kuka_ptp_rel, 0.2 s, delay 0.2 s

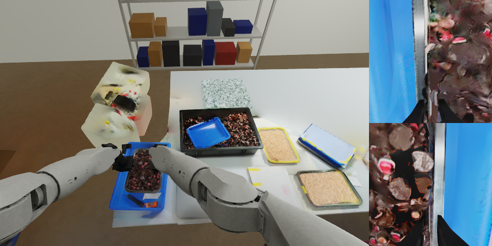R joints -50 17 90 14 -118 -32 -35, 614 194 29, 16 9 -98, -5 -99 -10, 14. L joints 51 42 -92 -50 97 42 3, 620 354 25, 13 -23 -97, -5 -97 22, 14. Torso joints -156. Base. Camera 158 61 915, 66 1 -75, 0 -100 -1

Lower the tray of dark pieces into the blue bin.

R: PTP_REL {A1 -0.01, A2 -0.19, A3 -0.07, A4 0.40, A5 -0.02, A6 0.32, A7 -0.49}
R: GRIP(27.3)
L: PTP_REL {A1 0.00, A2 0.04, A3 -0.01, A4 -0.21, A5 -0.27, A6 0.01, A7 -0.54}
L: GRIP(26.9)
